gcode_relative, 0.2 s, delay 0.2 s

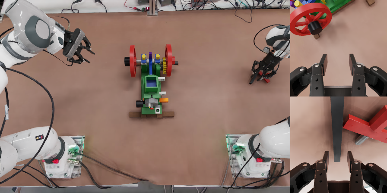R 418 -641 29, -41 28 -87, -58 -81 2, 36. L 423 320 300, -1 -42 -91, -86 47 -21, 43. Camera -47 30 1042, 33 2 -94, -1 -100 -3

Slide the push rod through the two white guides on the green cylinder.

T1 G91 G1 X-0.5 Y0.5 Z-0.1 A0.0 B0.0 C0.0 S35.9
T2 G91 G1 X0.0 Y0.0 Z0.0 A0.0 B0.0 C0.0 S43.1
